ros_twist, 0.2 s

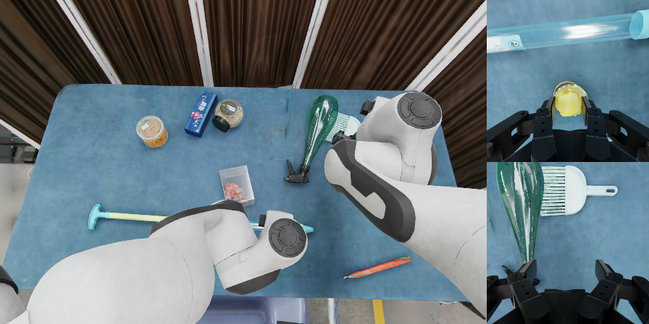R 583 -297 162, 20 -5 -98, -28 -96 -1, 76. L 286 -89 44, -7 1 -100, -7 -100 0, 33. Camera 250 -14 865, 36 2 -93, 10 -100 1

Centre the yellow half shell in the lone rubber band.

right_twist: {linear: {x: 0.048, y: 0.045, z: -0.038}, angular: {x: 0.00, y: 0.00, z: 0.00}}
right_gripper: {position: 0.076}
left_twist: {linear: {x: 0.000, y: 0.005, z: -0.001}, angular: {x: 0.01, y: -0.01, z: 0.00}}
left_gripper: {position: 0.052}
